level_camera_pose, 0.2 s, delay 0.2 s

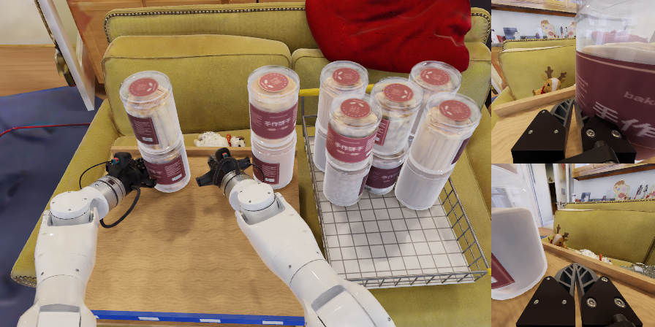R -127 820 724, -43 34 84, 89 0 46, 0. L -298 820 727, 40 34 85, 91 1 -42, 0. Camera 966, -3 76 65, 100 4 0
R468705431457534584589500546000 L425705432540534585591501458000

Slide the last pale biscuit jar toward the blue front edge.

R468706431457534584589500546000 L441705430550534580585501447000
